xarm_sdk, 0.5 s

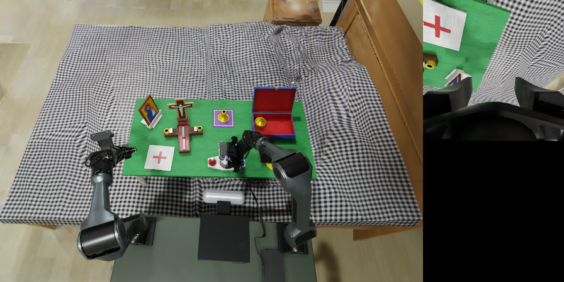R 326 -46 299, -1 35 -94, -100 -4 0, 57. L 263 397 459, 49 18 -85, -34 94 0, 61. Camera -138 21 1347, 47 1 -88, 5 -100 2
right.set_servo_cartesian([326.3, -46.0, 299.4, -180.0, 20.2, -87.7])
right.set_gripper_position(561)
left.set_servo_cartesian([263.3, 397.4, 459.2, 179.8, 31.7, -160.0])
left.set_gripper_position(605)

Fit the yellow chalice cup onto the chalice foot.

right.set_servo_cartesian([325.6, -45.3, 298.7, -179.9, 20.1, -87.8])
right.set_gripper_position(685)
left.set_servo_cartesian([263.4, 397.3, 459.3, 179.8, 31.7, -160.0])
left.set_gripper_position(611)
